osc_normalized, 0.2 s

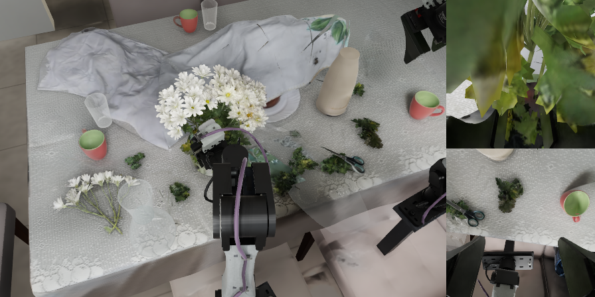R 267 -361 309, 46 -2 -89, -1 -100 2, 87. L 415 185 122, 100 7 -1, 7 -98 20, 34. Camera -120 410 867, 52 -28 -81, -48 -88 0

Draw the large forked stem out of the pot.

[0.000, 0.000, 0.000, 0.000, 0.000, 0.000, -1.00, 0.000, -0.002, -0.003, 0.005, 0.006, -0.008, 0.74]
